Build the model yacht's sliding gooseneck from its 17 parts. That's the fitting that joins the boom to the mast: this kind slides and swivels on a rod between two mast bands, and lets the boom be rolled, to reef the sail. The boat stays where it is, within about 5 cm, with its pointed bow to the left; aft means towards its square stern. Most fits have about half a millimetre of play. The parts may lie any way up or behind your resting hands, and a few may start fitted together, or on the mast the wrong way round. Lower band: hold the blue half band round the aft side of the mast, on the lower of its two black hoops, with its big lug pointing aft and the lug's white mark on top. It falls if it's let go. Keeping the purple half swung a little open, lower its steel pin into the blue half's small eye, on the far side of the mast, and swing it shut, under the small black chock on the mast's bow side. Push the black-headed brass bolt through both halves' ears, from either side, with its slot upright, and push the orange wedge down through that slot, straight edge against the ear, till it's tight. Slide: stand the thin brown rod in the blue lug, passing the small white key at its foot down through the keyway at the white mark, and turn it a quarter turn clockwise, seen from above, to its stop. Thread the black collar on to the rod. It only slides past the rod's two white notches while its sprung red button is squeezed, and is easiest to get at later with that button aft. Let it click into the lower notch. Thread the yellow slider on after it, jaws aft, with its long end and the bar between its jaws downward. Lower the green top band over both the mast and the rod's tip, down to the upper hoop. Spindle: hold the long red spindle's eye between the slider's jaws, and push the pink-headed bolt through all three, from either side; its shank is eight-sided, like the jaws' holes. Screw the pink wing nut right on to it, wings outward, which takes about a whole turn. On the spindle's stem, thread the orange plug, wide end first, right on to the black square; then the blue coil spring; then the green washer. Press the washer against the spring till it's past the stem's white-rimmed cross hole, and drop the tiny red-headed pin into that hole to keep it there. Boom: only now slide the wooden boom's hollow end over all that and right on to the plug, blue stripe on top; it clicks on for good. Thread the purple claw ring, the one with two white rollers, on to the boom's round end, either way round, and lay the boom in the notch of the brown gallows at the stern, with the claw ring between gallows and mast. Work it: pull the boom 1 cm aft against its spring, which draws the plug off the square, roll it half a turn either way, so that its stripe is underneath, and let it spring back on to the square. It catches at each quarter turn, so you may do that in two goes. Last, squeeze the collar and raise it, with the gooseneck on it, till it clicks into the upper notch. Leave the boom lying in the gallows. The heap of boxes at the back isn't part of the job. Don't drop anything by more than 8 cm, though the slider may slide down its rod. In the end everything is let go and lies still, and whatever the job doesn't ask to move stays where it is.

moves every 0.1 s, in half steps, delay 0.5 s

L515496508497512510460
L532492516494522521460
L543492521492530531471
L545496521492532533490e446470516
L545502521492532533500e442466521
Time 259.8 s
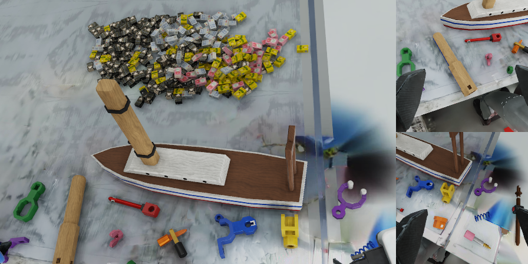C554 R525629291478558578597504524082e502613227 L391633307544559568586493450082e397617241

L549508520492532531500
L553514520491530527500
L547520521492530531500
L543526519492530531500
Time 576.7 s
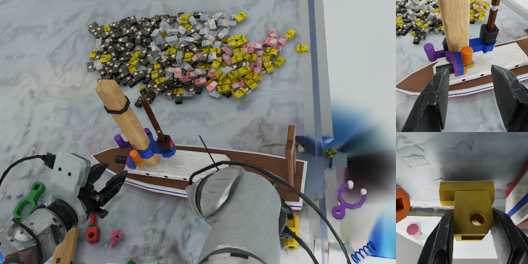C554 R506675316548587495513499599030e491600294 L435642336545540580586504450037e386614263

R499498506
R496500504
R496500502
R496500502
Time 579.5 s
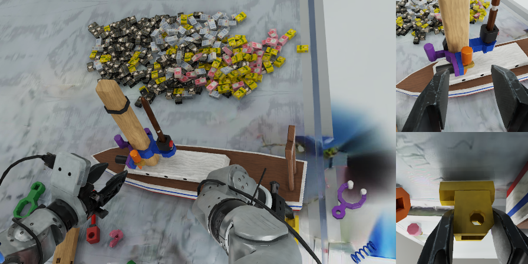C554 R506675316549587494513499599030e495609285 L435642336545540580586504450037e386614263

R458400523522478514490 L482438522525524477500
R456410519520480514490 L484444520522520479500
R460416517520480514490e529438527 L486448520520518482500
R473444511513488509490e517450524 L488466514512510486500
R476448505511490511490 L488468514512510486500
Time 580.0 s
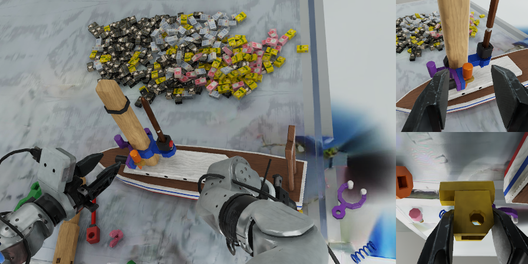C554 R507667316548587497512498599030e502605286 L434635338557527578581501441037e384612263

R474446505512488513490 L488462514514512484500
R470422518520484514490 L484454520518514482500
R459408525528480517490e514436516 L480446520521518477500
R453398528532476518490e512430515 L479438523525522475500
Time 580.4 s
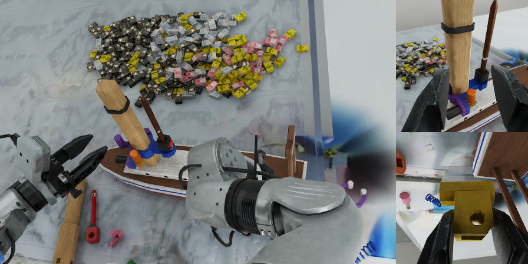C554 R502651320543590513500486599030e510597289 L433627341569510572572500431037e384612265

R456406521531478521490 L482456516518514482500
R456418519528478519490 L485480510507506491500
R464438518522484516490 L492494503
R461432527528484517490 L495494505
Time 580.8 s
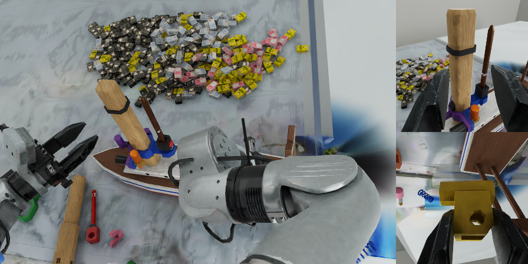C554 R498641322536590523493478597030e513589291 L431620343576497565565500424037e385612268

R459428531533482520490 L495494505
R469440526528486517490 L495494505
R465440526530484517490e506482497 L495494505
R461440527532484518490e506488497 L495494507
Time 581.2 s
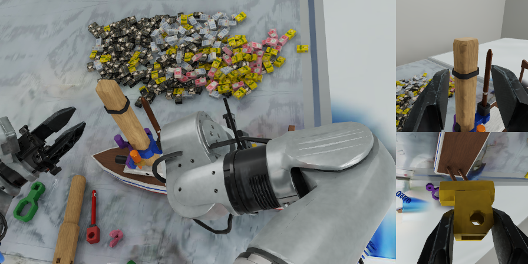C554 R492626326524588541483462591030e515580292 L430614345580485558559501419037e387613273

R455436529537482522490 L496494504
R455438531541480523490 L496494504
R456442533543480523490 L496494504
R454442536545480523490 L496494504
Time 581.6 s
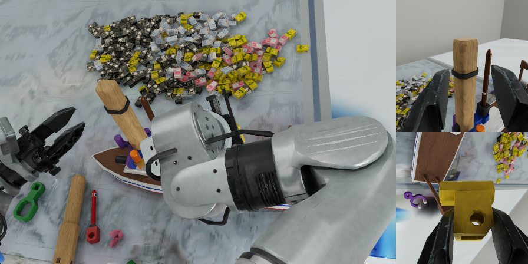C554 R486618329513583555479448583030e517577291 L430614345580485558558501419037e387613273

R452446536545482523490 L496494504
R454452534545482523490e498554484 L496496504
R456458533545484523490e498562480 L496496504
R460460537547486523490 L496496504
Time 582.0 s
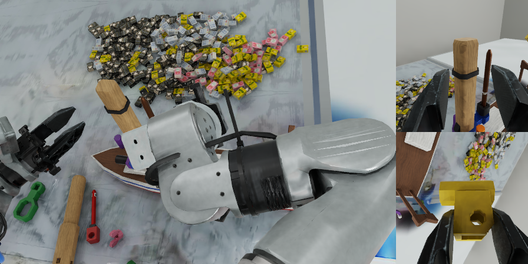C554 R480610334498572569477432570030e518578291 L430614345580485558558501419037e387613273

R462462537549486522490 L496496504
R464470534547486523490 L496496504
R466478532545486521490 L496496504
R467482528539488520490 L496496502
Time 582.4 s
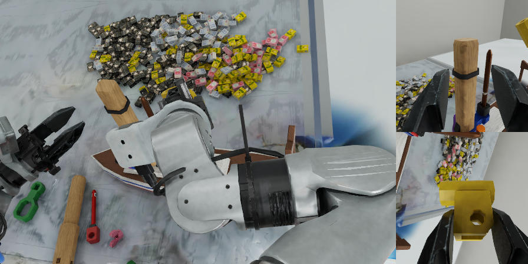C554 R472606338481555581480417552030e518586288 L429614345580485558558501419037e387613273

R475486523532492516490 L496496502
R482486518526494513490 L498496502
R490488515522496512490 L498496502
R491488511517496510490 L498496502
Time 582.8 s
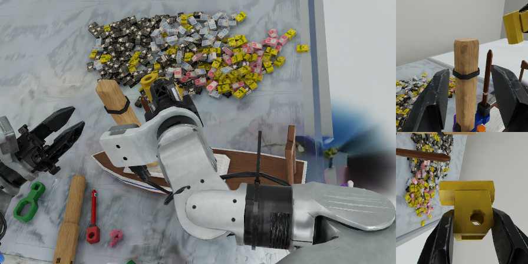C554 R465604343468532589487405529030e517596284 L429614345580485558559501419037e387613273

R491490509515498510490 L498496502
R493488509513498509490 L498496502
R495490509513498509490 L498496502
R497490508511498507490 L498496502
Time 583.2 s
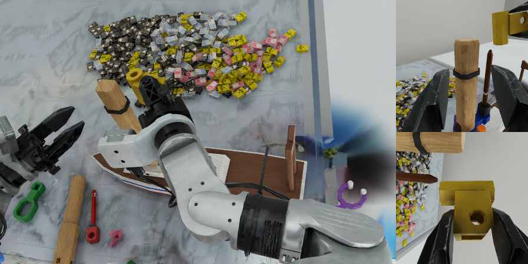C554 R460605347461514591494401513030e515601281 L429614345580485558559501419037e387613273

R497490508511498507490 L498496502
R499486506509500507490
R500486504505500505490
R502484502505502505490
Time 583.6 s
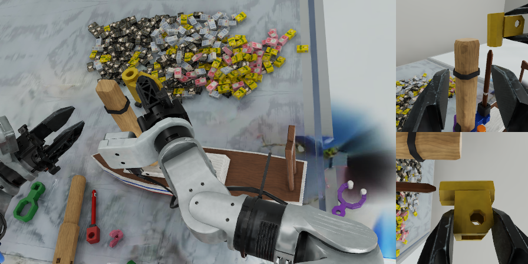C554 R458606348459507591497400506030e514603281 L429614345580485558559501419037e387613273

R504484502
R504484504504502504490
R504482504
R504484502
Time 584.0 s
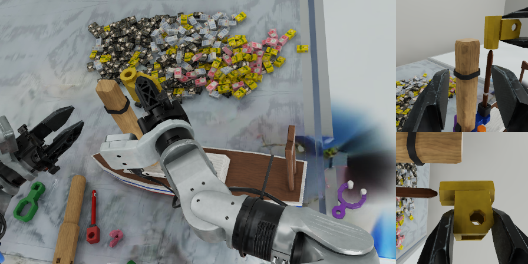C554 R457607349457503590499400502030e513604280 L429614345580485558559500419037e387613273

R504482502
R504482504
R504482502
R502482502
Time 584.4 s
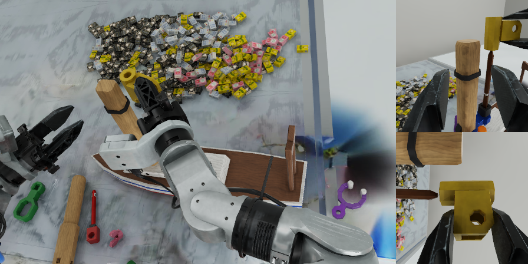C554 R457607349457503590499400503030e513604280 L429614346580484558559501419037e387613273

R504482502
R502482502
R502482502504502504490
R502482502
R502482502504502504490
R502482502504500504490
R502482502504500504490
R500482500
R500484500
R500486500
R500486500
R500486502
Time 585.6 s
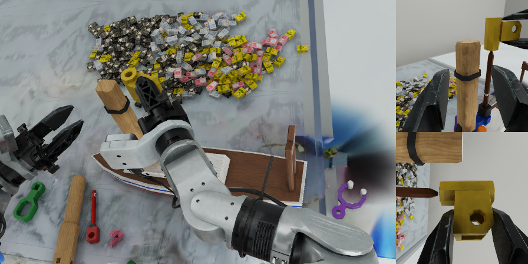C554 R457607349458503591499400502030e513604280 L429614346580484558559501419037e387613273

R500486502
R500486502
R504490500505500505490
R506492499505500509490
R504500498505500509490
R504506502
R502508502
R502508500
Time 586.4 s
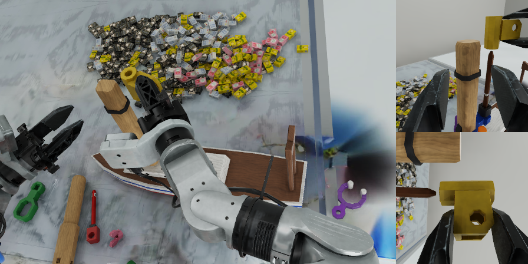C554 R457606349458502591499400502030e513604280 L429614346580484558559501419037e387613273

R502510500
R500510500
R500512500
R500512498
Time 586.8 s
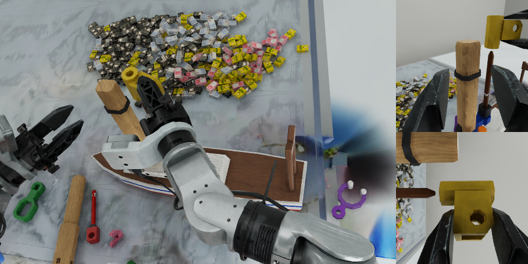C554 R458606349457498590503400500030e513605279 L429614346580484558559501419037e387613273

R500512498
R498510498
R500512500
R500512498
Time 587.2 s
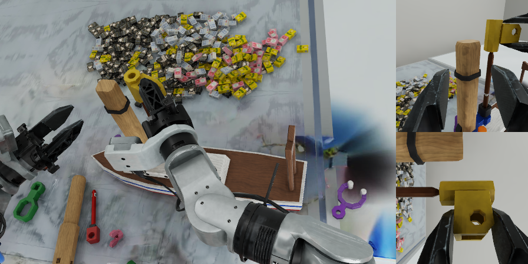C554 R458608349458498591503400499030e512606279 L429614346580484558559501419037e387613273

R500512498
R498512498
R500512500
R500512500
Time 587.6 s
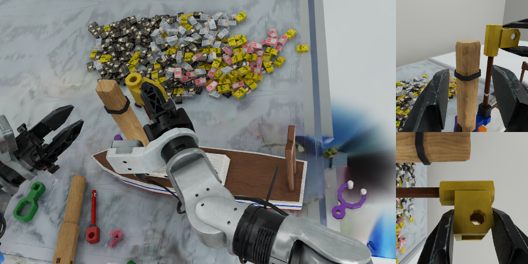C554 R458610349458498591503400499030e512606278 L429614346580484558559501419037e387613273

R500512498
R500512498
R500512498
R500512498
